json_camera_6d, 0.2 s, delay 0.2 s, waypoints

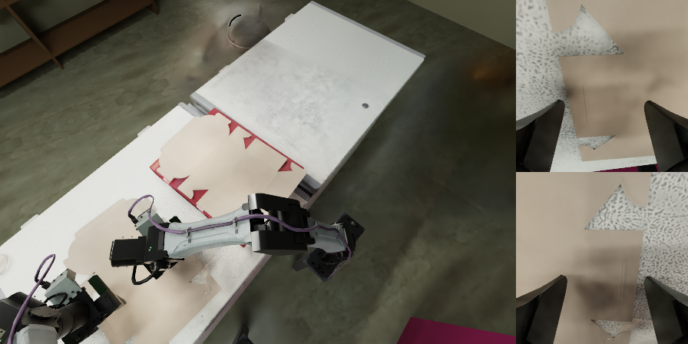R -241 238 716, -29 20 94, 73 -59 35, 83. L -401 377 653, -7 24 97, 72 -66 21, 85. Camera 777, 0 -42 -91
{"right": {"position": [-0.241, 0.238, 0.716], "rotation": [-0.622, -0.782, -0.030, 0.727, -0.591, 0.349], "gripper": 0.083}, "left": {"position": [-0.401, 0.377, 0.653], "rotation": [-0.687, -0.715, 0.126, 0.723, -0.657, 0.215], "gripper": 0.085}}

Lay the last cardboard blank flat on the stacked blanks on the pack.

{"right": {"position": [-0.240, 0.242, 0.719], "rotation": [-0.624, -0.781, -0.029, 0.723, -0.592, 0.355], "gripper": 0.084}, "left": {"position": [-0.403, 0.379, 0.656], "rotation": [-0.688, -0.714, 0.130, 0.722, -0.655, 0.222], "gripper": 0.086}}
